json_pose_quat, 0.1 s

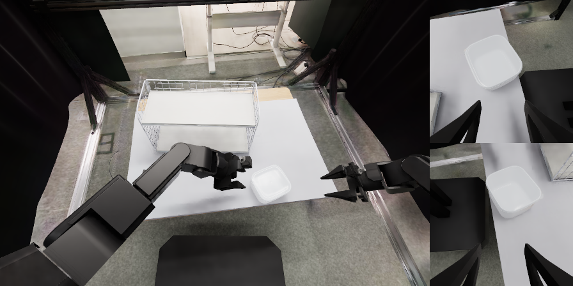R 407 -324 136, 5 73 -68, 100 -7 0, 52. L 429 -59 138, -4 -73 -68, -100 7 -1, 51. Base. Camera 219 25 723, 50 1 -86, 1 -100 0
{"right": {"position": [0.407, -0.324, 0.136], "rotation": [0.271, -0.673, -0.624, -0.290], "gripper": 0.052}, "left": {"position": [0.429, -0.059, 0.138], "rotation": [0.289, 0.625, -0.671, 0.276], "gripper": 0.051}, "base": [0.000, 0.000, 0.000]}

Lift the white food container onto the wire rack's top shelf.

{"right": {"gripper": 0.051}, "left": {"position": [0.429, -0.059, 0.139], "gripper": 0.052}, "base": [0.010, 0.003, -0.001]}
